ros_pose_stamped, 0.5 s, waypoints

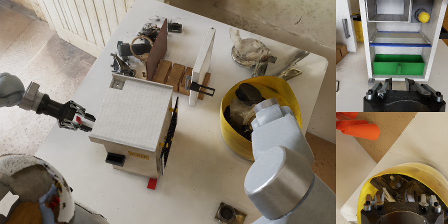R 596 -307 125, 41 -9 -91, -66 66 -36, 61. L 369 211 81, 21 -88 -42, -97 -23 0, 30. Camera 43 -229 1156, 40 22 -89, 47 -88 0
right_pose: {position: {x: 0.5961, y: -0.3067, z: 0.1248}, orientation: {x: -0.392, y: 0.895, z: -0.125, w: 0.172}}
right_gripper: {position: 0.0607}
left_pose: {position: {x: 0.3690, y: 0.2111, z: 0.0810}, orientation: {x: 0.662, y: -0.522, z: 0.423, w: 0.333}}
left_gripper: {position: 0.0298}

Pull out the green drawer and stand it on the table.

right_pose: {position: {x: 0.5902, y: -0.3038, z: 0.1741}, orientation: {x: -0.391, y: 0.895, z: -0.125, w: 0.174}}
right_gripper: {position: 0.0620}
left_pose: {position: {x: 0.3730, y: 0.1676, z: 0.0689}, orientation: {x: 0.669, y: -0.524, z: 0.414, w: 0.326}}
left_gripper: {position: 0.0299}
